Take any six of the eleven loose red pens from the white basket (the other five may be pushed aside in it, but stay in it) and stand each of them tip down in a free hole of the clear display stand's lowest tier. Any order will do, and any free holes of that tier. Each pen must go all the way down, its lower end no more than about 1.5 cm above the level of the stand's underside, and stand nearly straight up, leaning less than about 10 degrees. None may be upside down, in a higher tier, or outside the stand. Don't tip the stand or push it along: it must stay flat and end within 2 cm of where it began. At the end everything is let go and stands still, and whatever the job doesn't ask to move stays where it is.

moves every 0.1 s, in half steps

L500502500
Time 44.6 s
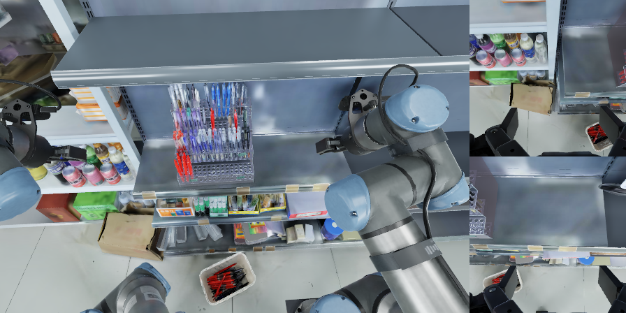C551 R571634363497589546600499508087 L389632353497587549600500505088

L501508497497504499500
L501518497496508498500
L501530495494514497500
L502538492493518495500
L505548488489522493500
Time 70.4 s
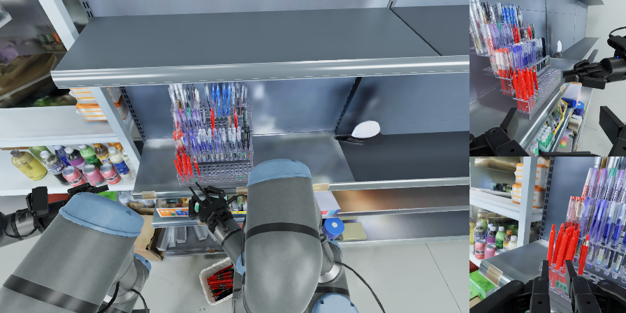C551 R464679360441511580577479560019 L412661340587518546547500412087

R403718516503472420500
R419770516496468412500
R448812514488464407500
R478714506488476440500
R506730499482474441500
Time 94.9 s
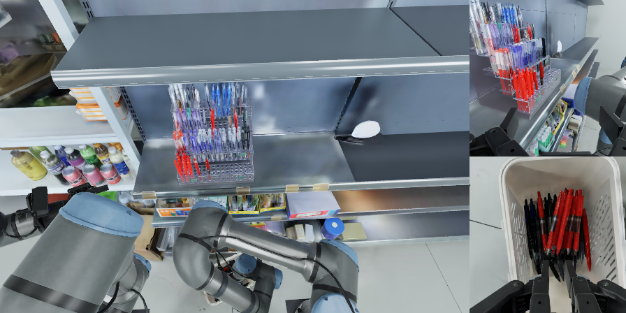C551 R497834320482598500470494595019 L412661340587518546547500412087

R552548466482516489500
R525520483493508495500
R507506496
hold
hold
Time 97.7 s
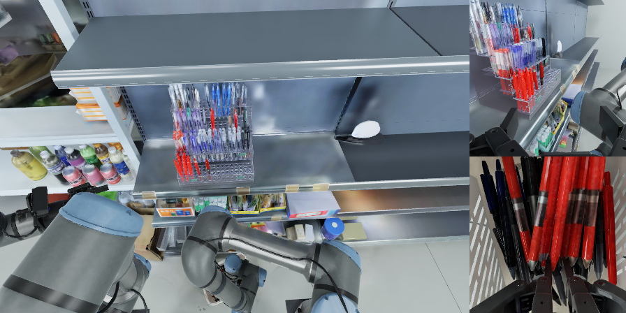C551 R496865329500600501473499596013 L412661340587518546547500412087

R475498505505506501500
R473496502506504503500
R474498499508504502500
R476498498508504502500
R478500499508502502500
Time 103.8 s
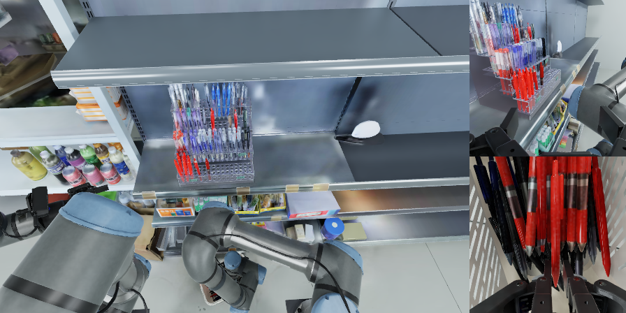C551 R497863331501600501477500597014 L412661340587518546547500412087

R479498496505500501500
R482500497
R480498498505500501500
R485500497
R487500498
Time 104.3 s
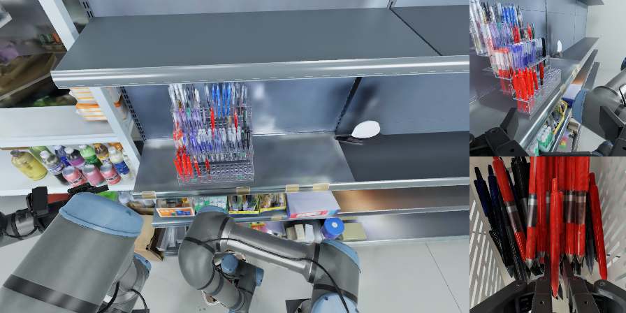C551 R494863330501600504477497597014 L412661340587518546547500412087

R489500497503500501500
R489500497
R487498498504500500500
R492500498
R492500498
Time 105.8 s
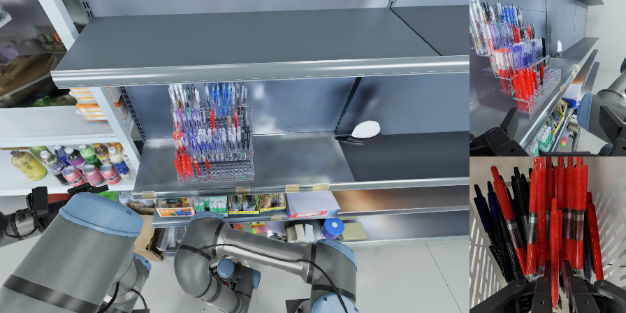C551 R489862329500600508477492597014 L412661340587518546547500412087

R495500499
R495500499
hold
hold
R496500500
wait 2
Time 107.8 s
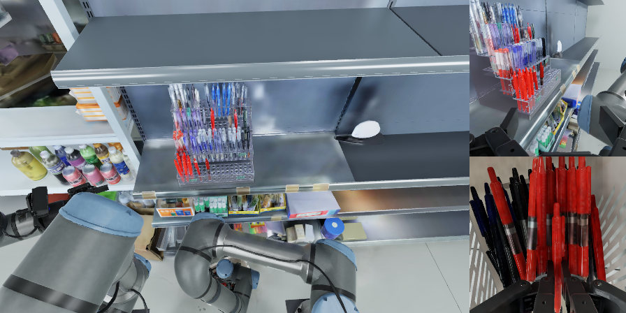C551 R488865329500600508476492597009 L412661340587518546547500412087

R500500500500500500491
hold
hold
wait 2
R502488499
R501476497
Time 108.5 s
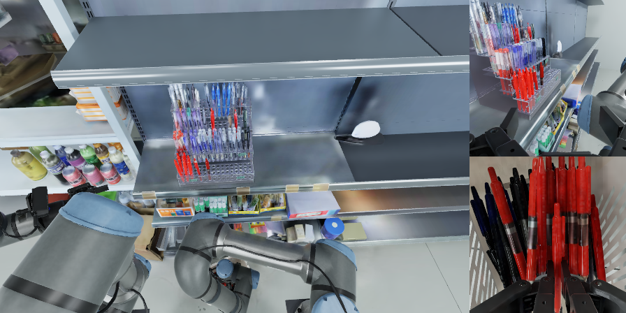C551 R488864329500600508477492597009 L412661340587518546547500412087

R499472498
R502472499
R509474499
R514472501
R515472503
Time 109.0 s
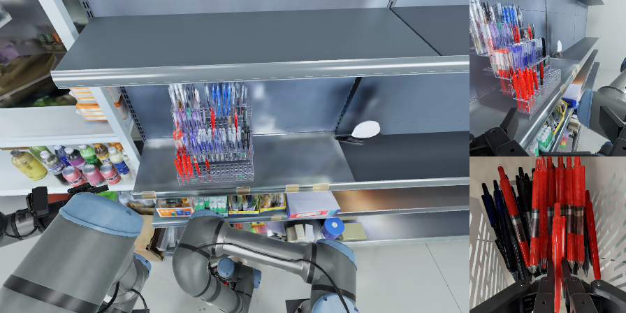C551 R490859329500600508477492597009 L412661340587518546547500412087

R515470503
R514470501
R507482500
R503492501
hold
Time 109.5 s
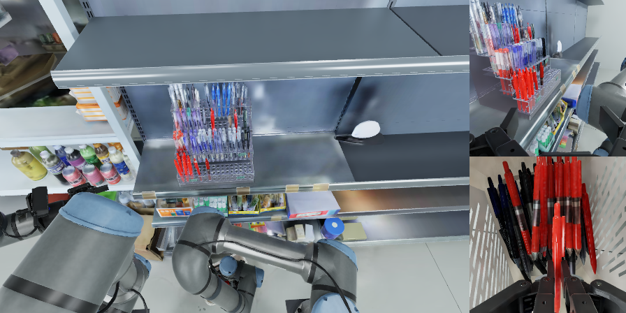C551 R492854329500600508477492597009 L412661340587518546547500412087

hold
R491492505501500502491
R468466516507502508491
R433428536516504516491
R402384554524506525491
R377340566532510535491
R364298573536514542491
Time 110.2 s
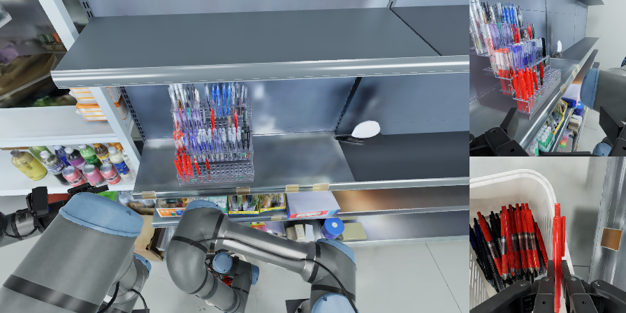C551 R474831340484596524484474595009 L412661340587518546547500412087

R360258574539518552491
R369222569538522559491
R420310541526514541491
R435294535523518544491
R450258533525520552491
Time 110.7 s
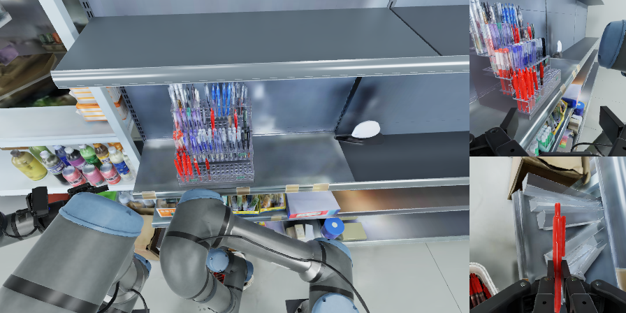C551 R452781352457576549512450586009 L412661340587518546547500412087

R456282528521518548491
R481280523519520549491
R504258519516524556491
R506282515514520552491
R529294511511520551491
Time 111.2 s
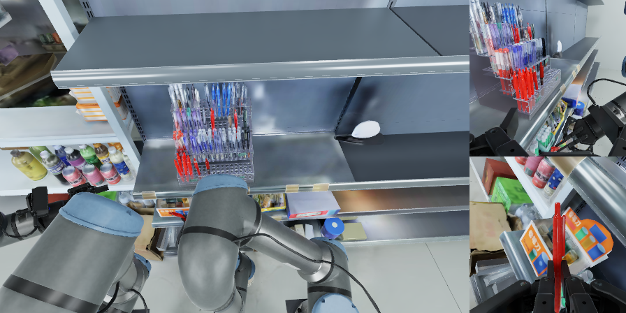C551 R449729357441546567546451574009 L412661340587518546547500412087

R556290509510522557491
R593224509510530577491
R611264505503526574491
R619304503499522567491
R618344504499518558491
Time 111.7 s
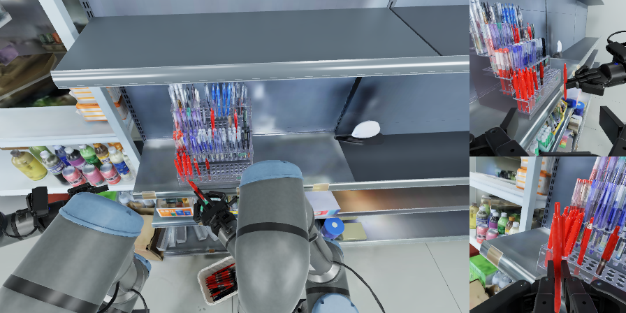C551 R468682359440514579576478561009 L412661340587518546547500412087

R604384505497516548491
R581422504498512536491
R551454501497508523491
R522482499499502510491
R504496500
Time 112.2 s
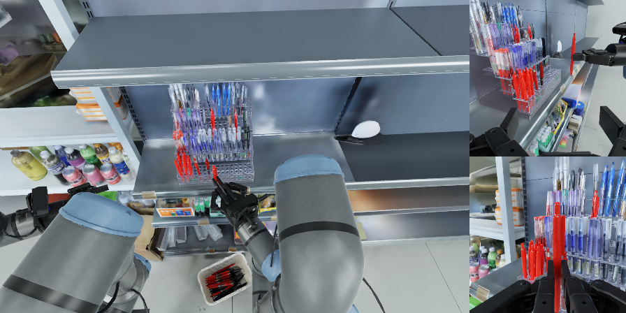C551 R484665359446500584584500554009 L412661340587518546547500412087

hold
hold
hold
hold
R498502508
R491510533
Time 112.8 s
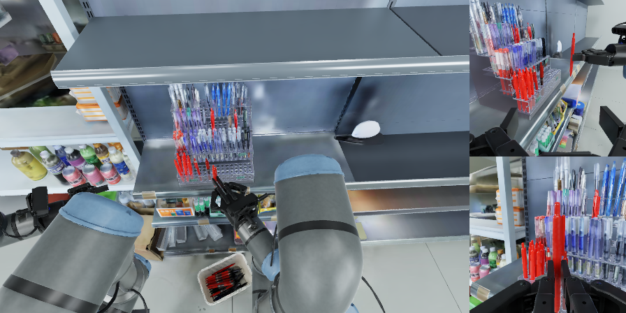C551 R484665360445500584584500555009 L412661340587518546547500412087

R486520568
R488530599499500498491
R499532614496500498491
R512532609
R515524579
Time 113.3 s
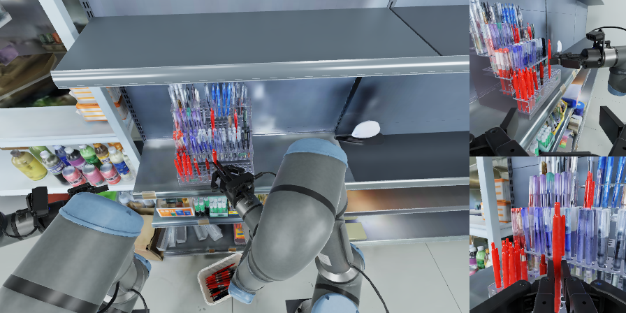C551 R483671381445502584584500555009 L412661340587518546547500412087

R510514538
R503504510
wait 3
R500508500
R500516500499502498491
R500526500
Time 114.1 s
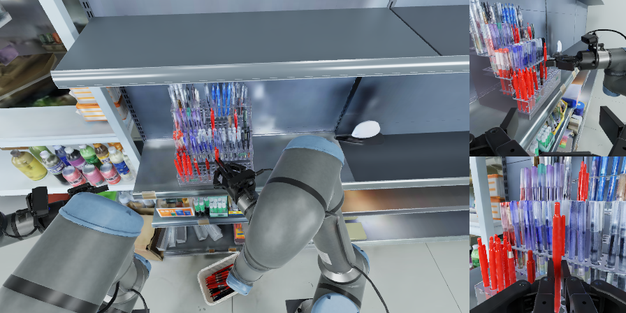C551 R484674384446502584584500554009 L412661340587518546547500412087

R500528500
R499532498
R497530499
R497530499
R498530501
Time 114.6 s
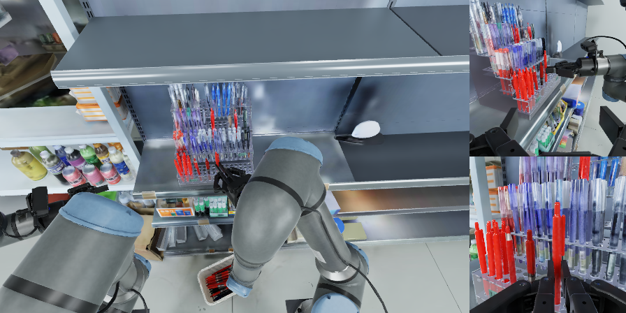C551 R484681384446503584584500554009 L412661340587518546547500412087

R500532500
R500530500
R500520500
R500514500
R500512500
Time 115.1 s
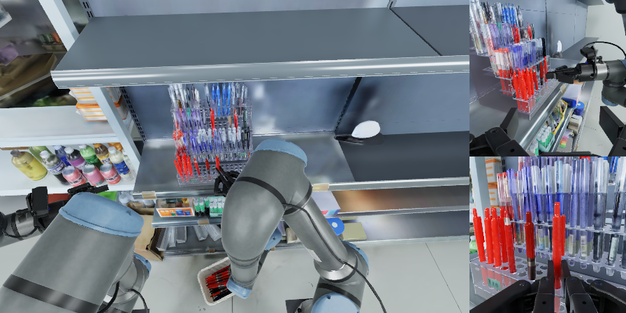C551 R484686384446503584584500554009 L412661340587518546547500412087

R500514500
R500512500
R500506500
hold
R498500501500500500514
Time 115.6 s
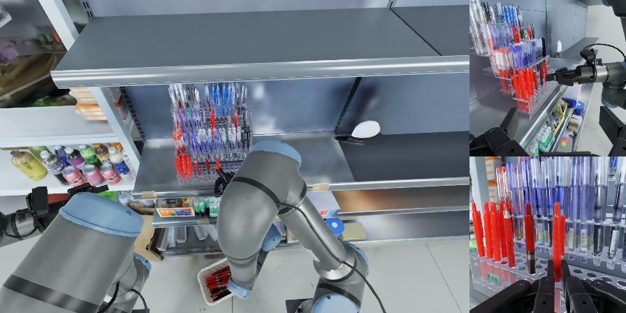C551 R484688384446503584584500554009 L412661340587518546547500412087

R498500501500500500511
R500500500500500500511
hold
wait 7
R503498494
R506496490
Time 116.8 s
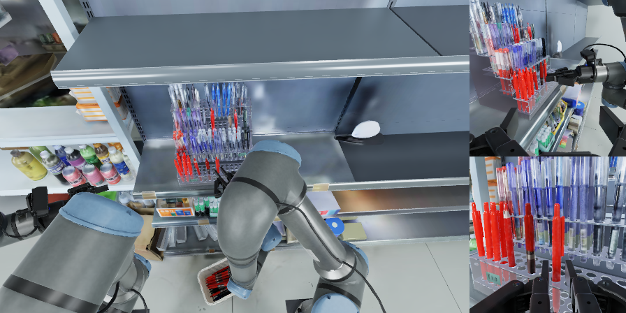C551 R485688384446503584584499554020 L412661340587518546547500412087

R508494486
R506494487
R505494488
R506486487
R508478486
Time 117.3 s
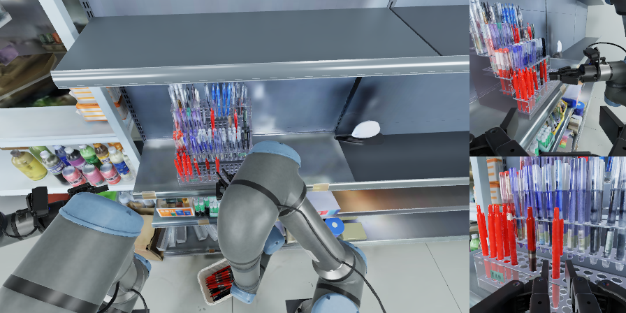C551 R486686382446503584584499554020 L412661340587518546547500412087

R511472482
R506478487
R502488492
R499496498
hold
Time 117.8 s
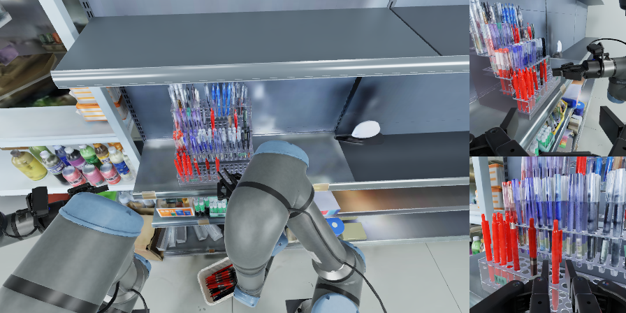C551 R488682379446503584584499554020 L412661340587518546547500412087

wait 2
R496486486
R496454454501498502500
R502420416504498502500
R517406398
R530418407504500502500
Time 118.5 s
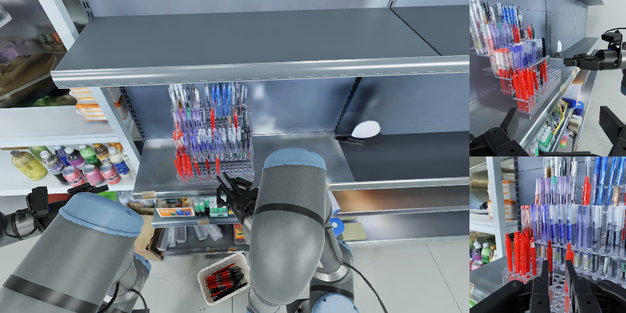C551 R489669365445501584584500555020 L412661340587518546547500412087

R528448440
R515478473
R503494494
hold
hold
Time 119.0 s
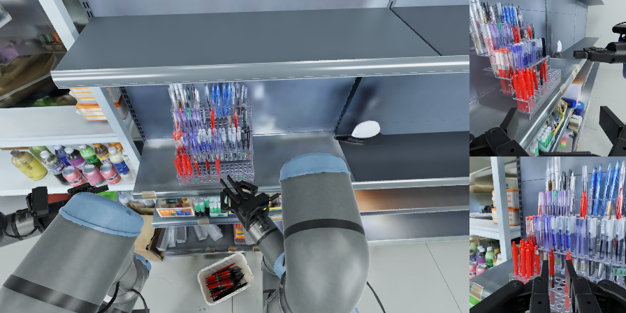C551 R492664360445500584584500555020 L412661340587518546547500412087

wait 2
R493506500501498497500
R474522499500496488500
R446550494502490476500
R419582491502486464500
R402618490503480452500
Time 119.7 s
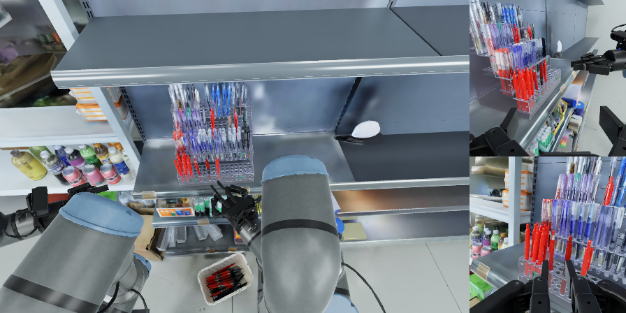C551 R481675358441508580579486560020 L412661340587518546547500412087

R392654488502476443500
R392692484499472434500
R400730479494468430500
R422764473489464425500
R452792468485462426500
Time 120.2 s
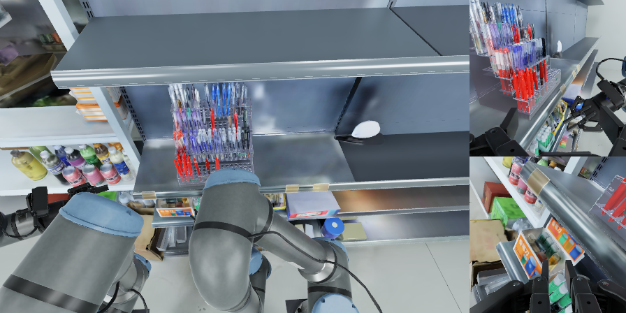C551 R460723354436544563545455577020 L412661340587518546547500412087

R487810457479462427500
R504702470483476454500
R526704462480476456500
R550722451475474452500
R546700455478478457500
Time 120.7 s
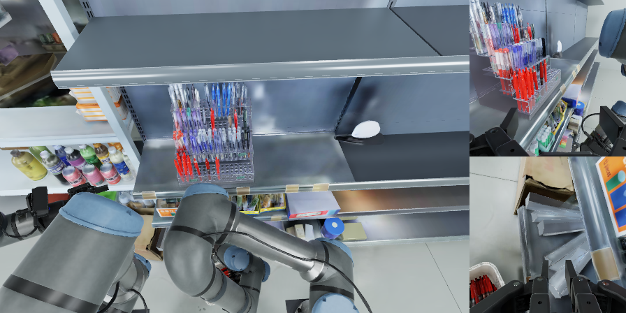C551 R464778344451578539506458591020 L412661340587518546547500412087

R565686449475480461500
R585690435471480461500
R626746409460474451500
R631708406462478457500
R626672414465482467500
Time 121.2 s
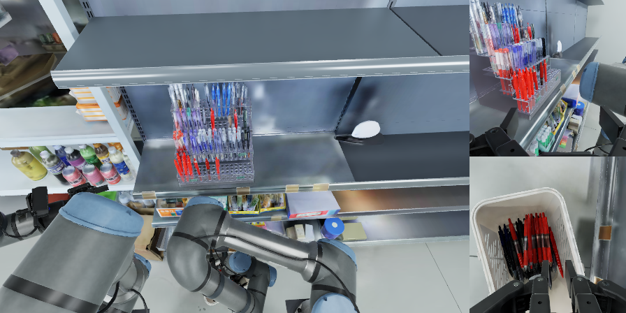C551 R486822327474596511481484597020 L412661340587518546547500412087

R608632424469486474500
R584594442476490482500
R553554463486494487500
R525524483494498494500
R507508496
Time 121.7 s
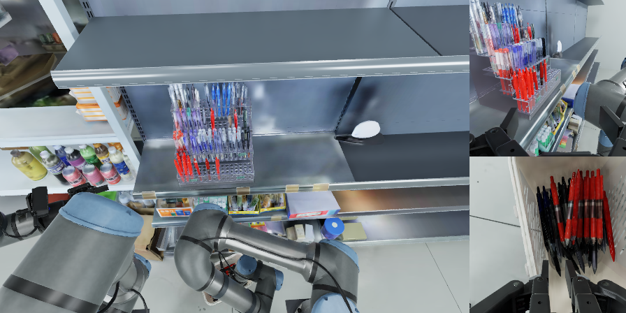C551 R500838317485599496474500597020 L412661340587518546547500412087

hold
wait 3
R488514503
R454544508504504495500
R407580514510506490500
R366602515515506487500
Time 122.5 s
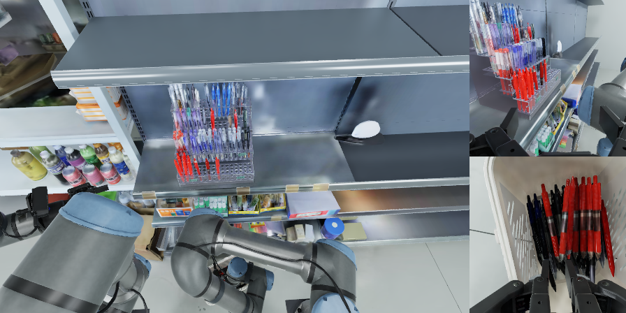C551 R490847319489599500476497597020 L412661340587518546547500412087

R347600512516504488500
R358580501516504491500
R399550496513504495500
R451522496505502497500
R488506500
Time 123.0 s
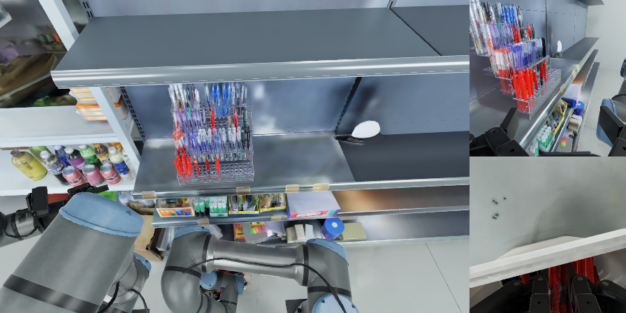C551 R467861319494599509478490597020 L412661340587518546547500412087

hold
hold
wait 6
R500502500503500501495
R498506501503500501495
R500508500500500500495
